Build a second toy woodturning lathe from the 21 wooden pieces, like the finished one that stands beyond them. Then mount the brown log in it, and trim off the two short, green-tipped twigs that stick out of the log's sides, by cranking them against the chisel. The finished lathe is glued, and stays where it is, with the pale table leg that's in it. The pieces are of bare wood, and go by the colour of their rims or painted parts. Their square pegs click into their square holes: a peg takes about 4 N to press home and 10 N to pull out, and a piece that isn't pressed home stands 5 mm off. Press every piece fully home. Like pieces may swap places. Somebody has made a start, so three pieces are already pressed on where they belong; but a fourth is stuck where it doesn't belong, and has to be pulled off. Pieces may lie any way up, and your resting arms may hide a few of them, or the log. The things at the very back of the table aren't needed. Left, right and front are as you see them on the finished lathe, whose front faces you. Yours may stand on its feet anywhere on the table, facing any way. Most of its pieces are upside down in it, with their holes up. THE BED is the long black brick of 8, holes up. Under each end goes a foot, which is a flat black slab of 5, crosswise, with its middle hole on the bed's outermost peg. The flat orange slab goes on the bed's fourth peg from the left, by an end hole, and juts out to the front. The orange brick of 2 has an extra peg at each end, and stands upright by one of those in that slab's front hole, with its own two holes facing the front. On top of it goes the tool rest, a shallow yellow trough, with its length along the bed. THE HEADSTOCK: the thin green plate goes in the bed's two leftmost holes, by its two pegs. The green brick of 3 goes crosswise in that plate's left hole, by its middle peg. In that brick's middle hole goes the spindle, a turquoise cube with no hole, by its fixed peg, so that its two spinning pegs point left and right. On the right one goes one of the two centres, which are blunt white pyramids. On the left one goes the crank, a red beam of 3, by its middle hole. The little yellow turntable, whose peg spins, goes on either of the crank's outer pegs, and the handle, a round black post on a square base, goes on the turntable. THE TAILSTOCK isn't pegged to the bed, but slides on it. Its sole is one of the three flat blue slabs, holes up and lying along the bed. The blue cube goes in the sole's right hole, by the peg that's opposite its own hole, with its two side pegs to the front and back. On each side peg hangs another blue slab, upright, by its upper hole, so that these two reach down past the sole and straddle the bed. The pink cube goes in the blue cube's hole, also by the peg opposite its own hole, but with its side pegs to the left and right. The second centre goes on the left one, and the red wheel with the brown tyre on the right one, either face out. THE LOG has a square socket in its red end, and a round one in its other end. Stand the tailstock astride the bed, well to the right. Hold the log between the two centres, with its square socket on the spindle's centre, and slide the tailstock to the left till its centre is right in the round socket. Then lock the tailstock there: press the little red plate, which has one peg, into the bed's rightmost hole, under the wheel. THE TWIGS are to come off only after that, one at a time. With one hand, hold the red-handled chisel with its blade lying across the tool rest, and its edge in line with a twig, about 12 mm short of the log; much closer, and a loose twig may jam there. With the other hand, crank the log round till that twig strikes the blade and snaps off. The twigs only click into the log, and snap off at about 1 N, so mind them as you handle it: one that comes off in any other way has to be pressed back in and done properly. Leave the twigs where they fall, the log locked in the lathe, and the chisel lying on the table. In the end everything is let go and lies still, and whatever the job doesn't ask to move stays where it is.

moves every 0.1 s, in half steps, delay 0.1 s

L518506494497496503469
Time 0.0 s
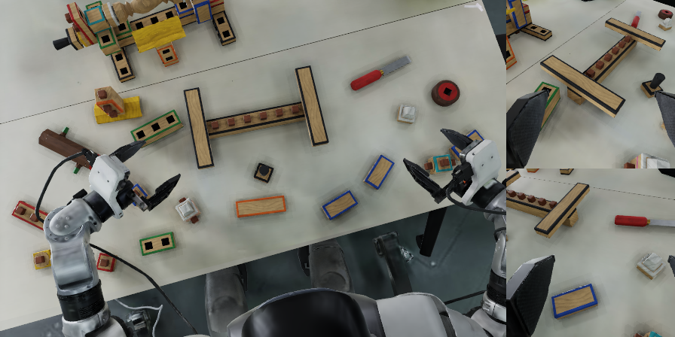C580 R574679295442542570579506561082e593667220 L464676288566535566573489433082e445669214

L533512489492492508469
L558514479487486511482
L572514476486484515500
L566514475487486513500
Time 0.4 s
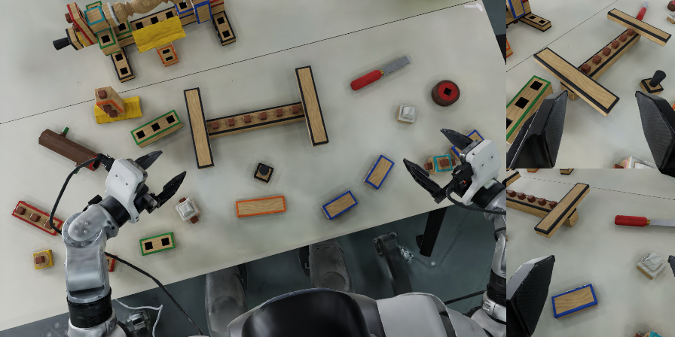C580 R574679295442542570579506561082e593667220 L470678287560542569578490438051e446671213

L564518474484486515500
L566522473484482515500
L562524472484486515500
L559534469479486518500
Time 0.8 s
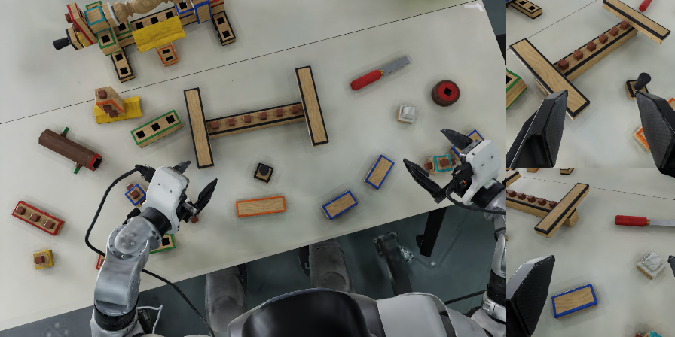C580 R574679295442542570579506561082e593667220 L484680283548551571585492449051e451676218

L561540469479486520500
L572538464477494511500
L575542471480492507500e489484518
L569548479482490508500e500492525
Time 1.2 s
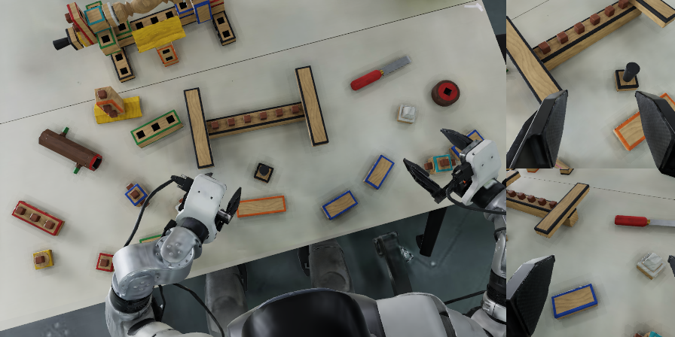C580 R574679295442542570579506561082e593667220 L493685280534562570591498458051e454678225

L564548482484490508500
L546534486488494505500
L530534493491498502500
L518534500493498502500
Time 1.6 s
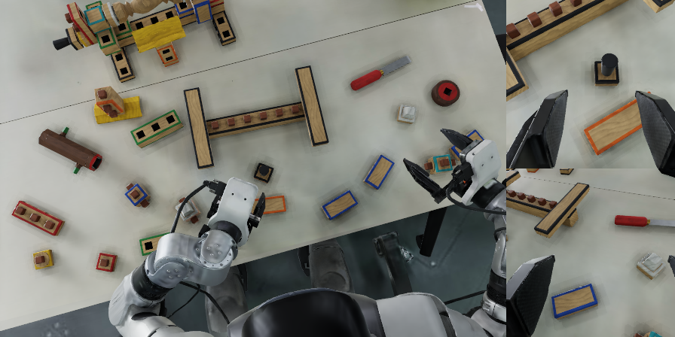C580 R574679295442542570579506561082e593667220 L502691278529568567593498462051e456678228

L513534505e511510498
L512530503e506506499
L510524502
L512520503
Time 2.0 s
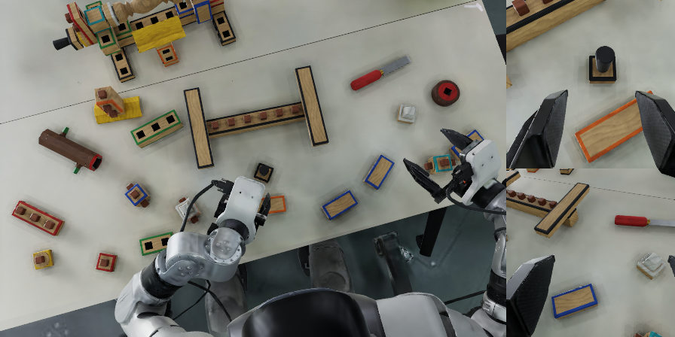C580 R574679295442542570579506561082e593667220 L503696279526569567593499464051e457679228

L512518501498500501500
L512518501
L512518501
L508514500
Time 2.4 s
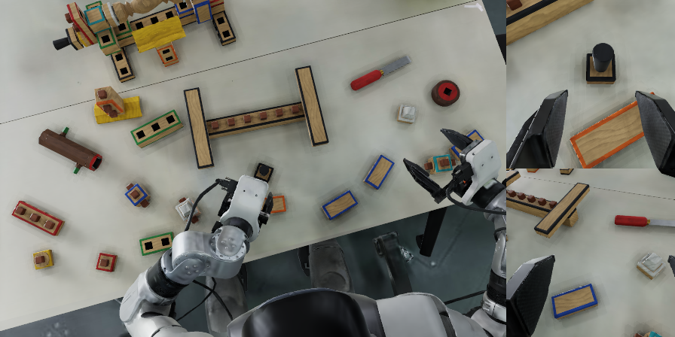C580 R574679295442542570579506561082e593667220 L504699280525570567593500465051e459680227

L507508498
L507504498
L507504498
L507502498
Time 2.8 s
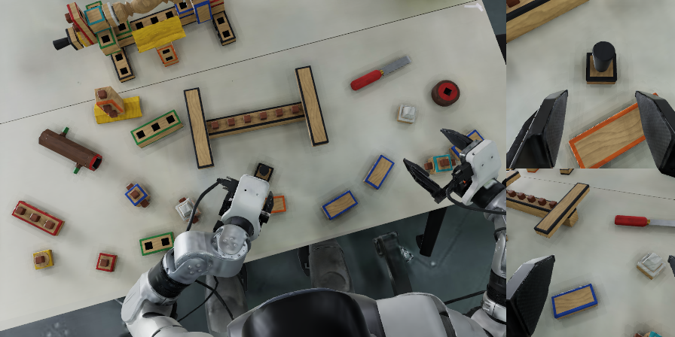C580 R574679295442542570579506561082e593667220 L504700280525570567594500465051e459681227

L507502496
L505502497
L505500497
hold
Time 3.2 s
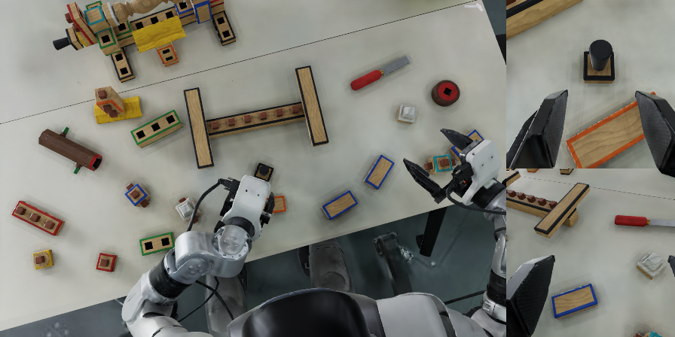C580 R574679295442542570579506561082e593667220 L505700280526570566593500464051e460681227

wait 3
L501508506
L504518511
L502526517
L502528517
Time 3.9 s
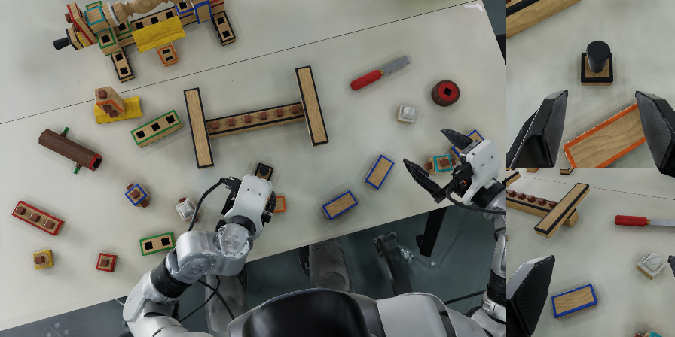C580 R574679295442542570579506561082e593667220 L505702281526570566593499463051e460681227

L500526516
L502522517
L501514513
L501512513
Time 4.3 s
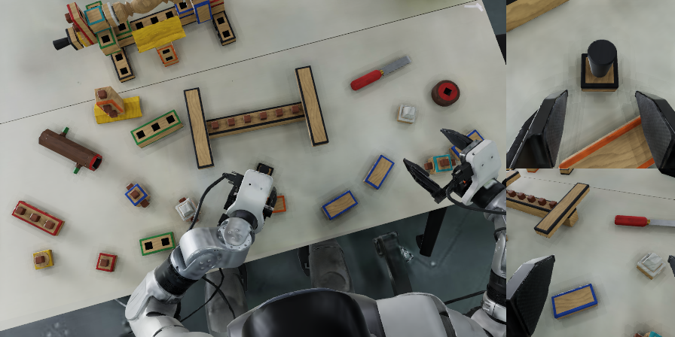C580 R574679295442542570579506561082e593667220 L506706283526571566593499464051e461682227

L501510513
L503510513
L503510513
L503510513
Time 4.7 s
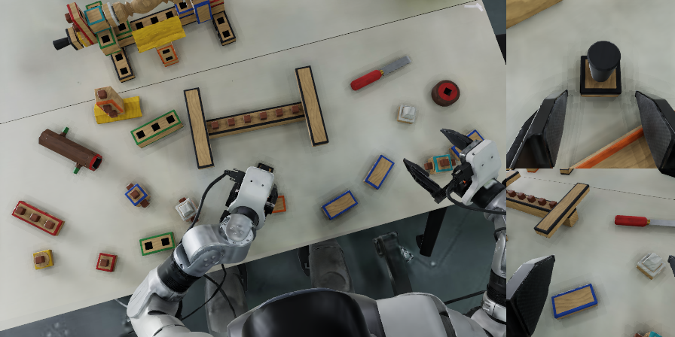C580 R574679295442542570579506561082e593667220 L507708285526571566593499464051e461682228

L501508513
L502506511
L500502508501498502460
L501498506501498502460
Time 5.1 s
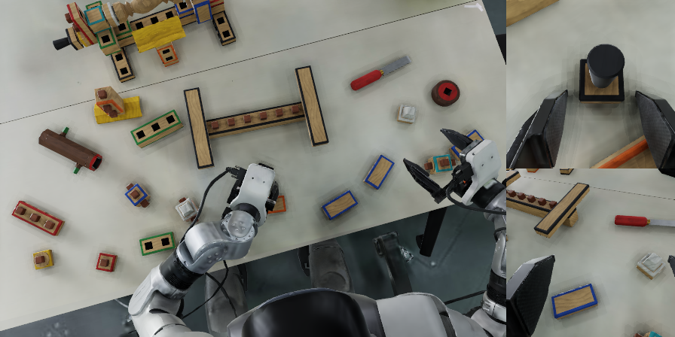C580 R574679295442542570579506561082e593667220 L507710286526571566593499464037e462682228

L499498504502498500464
L498500501500500500470
L498500501500500500470
L498500501500500500470
